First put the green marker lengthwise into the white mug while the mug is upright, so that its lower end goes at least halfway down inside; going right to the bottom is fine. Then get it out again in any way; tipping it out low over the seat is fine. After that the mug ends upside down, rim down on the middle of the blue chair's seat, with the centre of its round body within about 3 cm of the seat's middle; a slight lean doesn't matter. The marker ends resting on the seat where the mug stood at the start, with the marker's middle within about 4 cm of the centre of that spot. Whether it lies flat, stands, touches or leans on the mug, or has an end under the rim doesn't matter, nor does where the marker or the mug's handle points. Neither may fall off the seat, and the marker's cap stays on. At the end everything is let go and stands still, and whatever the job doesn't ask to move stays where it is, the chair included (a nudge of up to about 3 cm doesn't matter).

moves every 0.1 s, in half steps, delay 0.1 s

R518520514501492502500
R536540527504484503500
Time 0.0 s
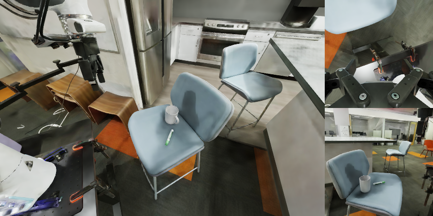C546 R438572344505597475518475405088e357469278

R553558541504476504500
R565570546504472504494
R572574547503470505494
R576572550504468507500
R577570551505468506500
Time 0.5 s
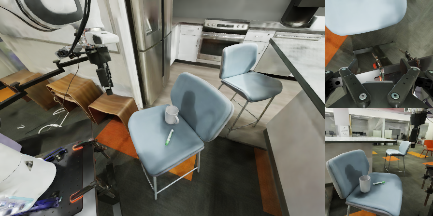C546 R445582350506597478532478408082e367468284

R578570553505470506500
R578570553505470506500
R578570553505470506494
R578570553505468506494
R578570553507468505500
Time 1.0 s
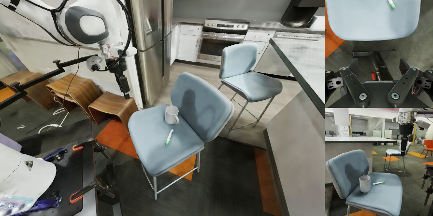C546 R455595358506598482549482415078e385469292

R578570555506468504500
R578570555506470504500
R578570555506470504500
R578572555506470504495
R580572554506468504495
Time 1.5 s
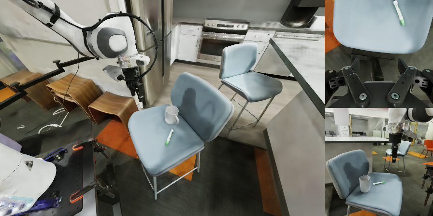C546 R465606366506599486562486423075e401474298

R580572554506468504500
R580572554507468505500
R580572554507468505500
R580572554506470504500
R581574556508470503494
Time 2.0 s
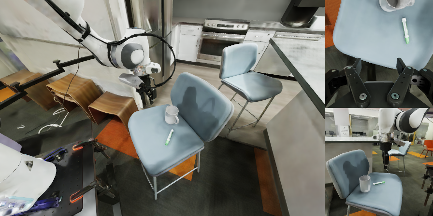C546 R477620375504600491577491437070e418484304

R581574556508470503494
R581574556508468503495
R583574555507468501500
R583574555507468501500
R579570552507470501500
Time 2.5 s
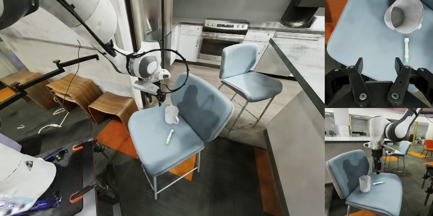C546 R487631383502600494587496450064e430496309

R565554541504478500500
R558546536504480500495
R551536531504482500495
R546530526502482499500
R541524524502486499500
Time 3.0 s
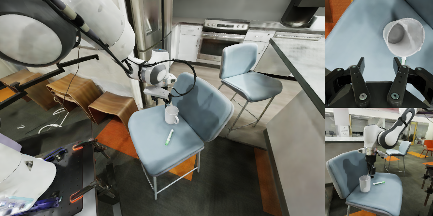C546 R496642389500600498593499462059e438509312

R535520521500488500500
R529516517500488500500
R525514514498490501500
R521510510497490499500
R520508508497492499500
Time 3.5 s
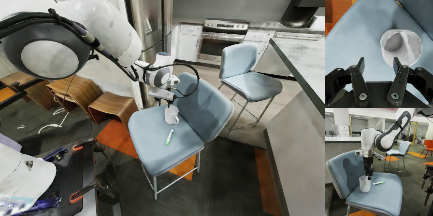C546 R501647393500600501595501468059e441516314

R520508508497492499500
R517506507497492499500
R516504505497492499500
R513500503496494500500
R510498502496496500500
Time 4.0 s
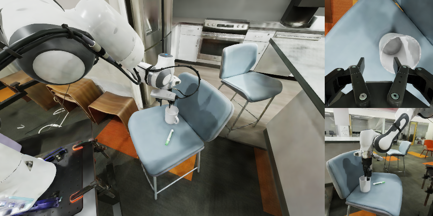C546 R503648394499600502596501471059e442519315

R509496500
R509496500
R506496499
R506496499
R506496499
R506496499
R506496499
R506496499
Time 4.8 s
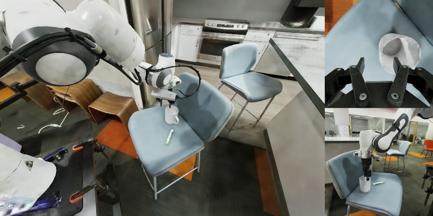C546 R503648395499600501596501471059e442519315

R506498499
R504500500
hold
hold
hold
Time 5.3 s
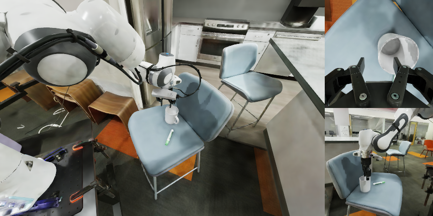C546 R504648395499600500596501472059e442520315

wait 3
R500522500
R500544500
R500566500
R504580500
R508562503503500496493
R511540508504500496493
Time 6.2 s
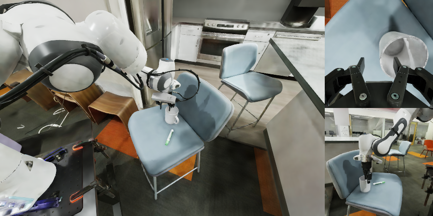C546 R502655393498600498596502473059e443524316

R513520509504500496489
R513506509504502496495
R513502509504502496460
R510502506504500496460
R507502505504500496460
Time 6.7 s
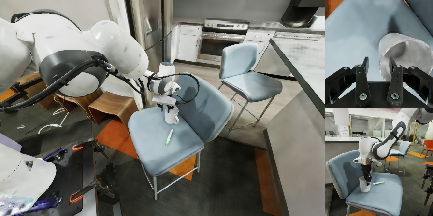C546 R503660394498600498596502473038e444528317

R507504505504500496467
R507504505504500496477
R507504505504500496487
R503504505503502496493
R502504504503502496493
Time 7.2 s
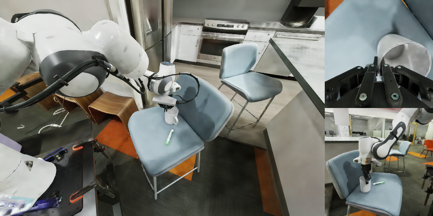C546 R503660394498600498596501473007e444528317

R502504504504502498493
R504504503
R504504503
R504504503
R504504503
R490476498
R478450491504504498493
R451444477504506498493
R425442461504510498493
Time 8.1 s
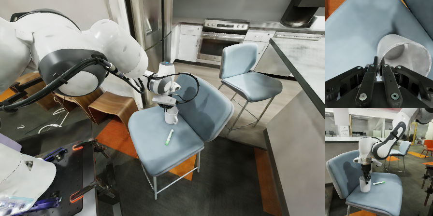C546 R503660394499600499596501474007e444528317

R415442450502512499493
R407446439499514498493
R404452432497514499493
R400456429497514499493
R422458441498512496493
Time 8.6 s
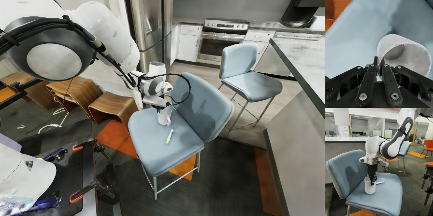C546 R491657391499600501595502469007e441517315

R424464441498510496493
R431466445498510496493
R432470449498510496493
R442472455499508494493
R455480464499506494493
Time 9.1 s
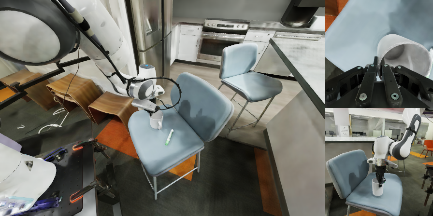C546 R476657382497600500593503464007e438509313

R468486471499506494493
R478488478499504494493
R485488483499504494493
R486490485497504495493
R483494484
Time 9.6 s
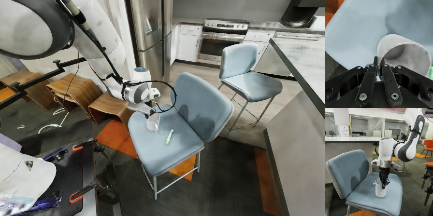C546 R472659379498600501593502463007e436507313

R483496484
R482498482
R481502480
R481502480
R481502480
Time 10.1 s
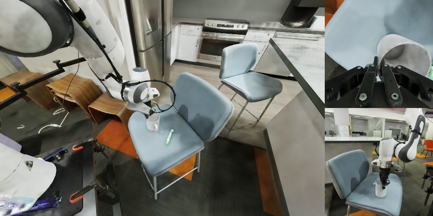C546 R471659380500600500593501462007e435506314

R481502480
R481502480
R481502480
R484502481
R486502485
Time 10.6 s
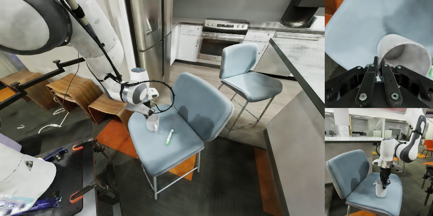C546 R470659379501600501592500462007e435506314

R490502489
R492502493
R495502494
R496502496
R496502496
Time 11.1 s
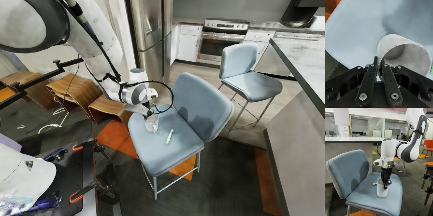C546 R469659378500600500592500461007e434505314

R496502497
R496502497
R496502497
R496502497
R496502497
R496502497
R496502497
R496502497
R496502497
R496500497498500501537
R496500497498500501537
R499498498500500500535
R509490509502500499525
R522450514505500497516
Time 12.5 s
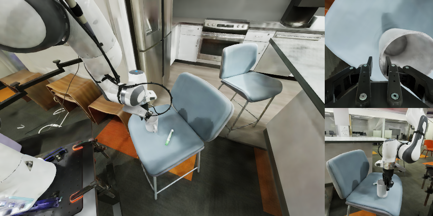C546 R466661375499600498592501461033e434505314

R530412512506500495507
R553400494513500494500
R569400473516498492500
R560422473515498495500
R565448465519496493500
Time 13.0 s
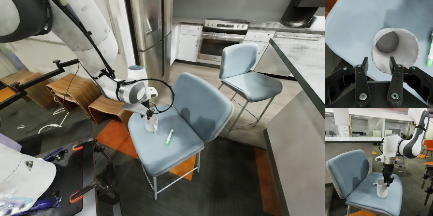C546 R471652372501600501591499460045e433500309

R569468468525496492500
R574478470527496491500
R584484463529496490500
R594488460530496488500
R591492466529494486500
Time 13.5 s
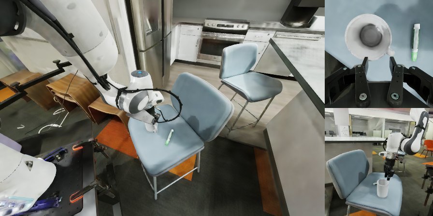C546 R480650361504599510591501459045e435497299

R589510472529494486500
R586526475529494486500
R581530483527494487500
R581546484524494486505
R586554489524494486505
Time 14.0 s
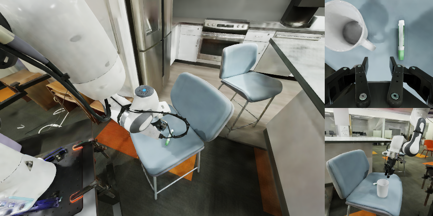C546 R489655350507597521591502458045e442502290

R588556492523494484500
R580542503520494486500
R578536504517494485500
R574528506517496485500
R574522506515496486500
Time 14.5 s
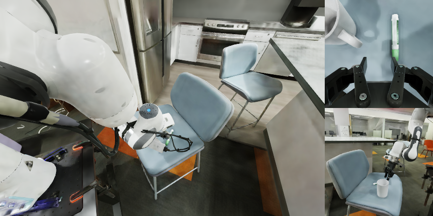C546 R494665346509595529591504459050e449513284

R571518503515496486500
R569512504513496485500
R565508506513496485500
R564504508513496485500
R562500507511496486500
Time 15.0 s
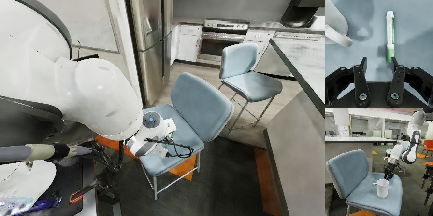C546 R497670344510594532591504459050e452519281

R561500506511496486500
R561500506511496486500
R559496507511496486500
R557494507509496487500
R555490511509496487500
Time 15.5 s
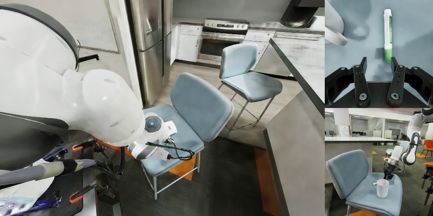C546 R499673343511594533591504460050e453522280

R555486511509496487500
R553484512510496488500
R553484512510496488500
R552484510510498488500
R552486510507498488500
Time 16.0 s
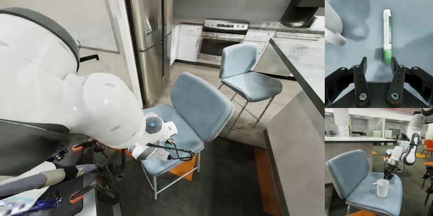C546 R499673343511593534591504460050e453523279

R550484511507498488500
R551484513507496488500
R551484513507496488500
R550484511507496488500
R550484511507496488500
R550484511507496488500
R550484511507498488500
R500500500500500500500
R500500500500500500500
hold
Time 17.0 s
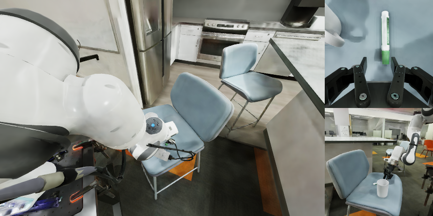C546 R499673343512593535592503460050e453524278

R511496499
R520492499
R520492499
R520492499
R531488500502500495500
R541484502503500492500
R549482505504500489500
R549482505504500489500
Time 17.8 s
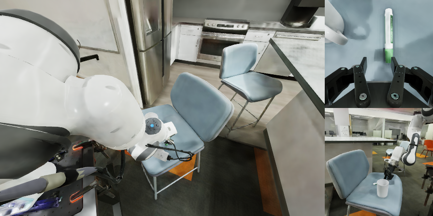C546 R499674343511593535592504460050e453524278

R547482506505500491500
R538486506505498491500
R537486506505498491500
R538486508505498491500
R540486509506498490500
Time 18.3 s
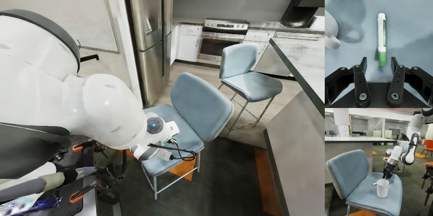C546 R503672343514593535592502460050e453524278

R536486509505498491500
R533488508505498493500
R529490508505498493500
R527490509505498493500
R524492508505498493500
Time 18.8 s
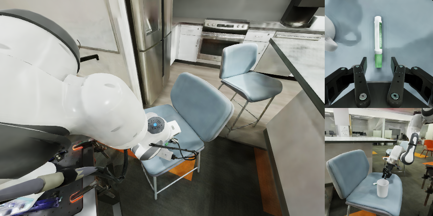C546 R505672343515592535592500460050e453524278

R524492508506498495500
R523492506506498495500
R523492506506498495500
R523494506504498496500
R521494507504498494500
R521494507504498494500
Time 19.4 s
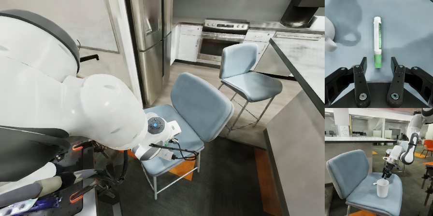C546 R505671343515592536592500460050e453524278

R521494507504498494500
R521494507504498494500
R521494507504498494500
R521494507504498494500
R519496506504498496500
R513498505
R507500505
R504498503
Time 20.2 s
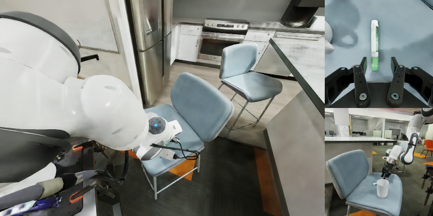C546 R507671344517592537592499461050e453524278

hold
R503498501
hold
hold
hold
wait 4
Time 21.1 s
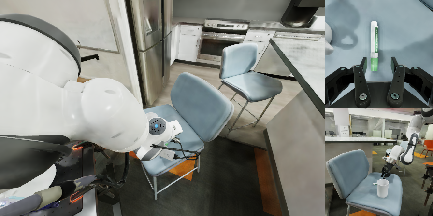C546 R508671344517591537592499461050e454525277

hold
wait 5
R499520507
R495542513
R495562521499500503500
R496576524
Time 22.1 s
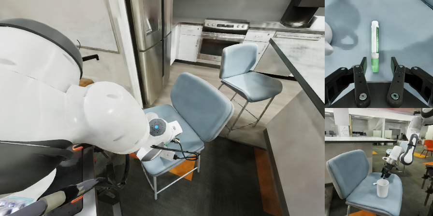C546 R507673345516591538592500461050e454527277

R500562518
R505544511
R509526505499500498491
R511514499497500499491
R510508497496500497460
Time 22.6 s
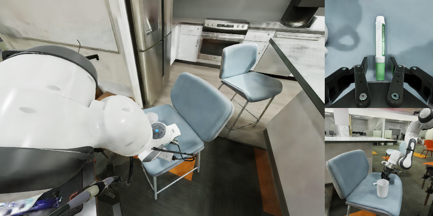C546 R506681348515591539592502461047e456535279

R505504497497502499460
R503504496497502499463
R501506497497502499473
R501506497497500499483
R501506497497500499483
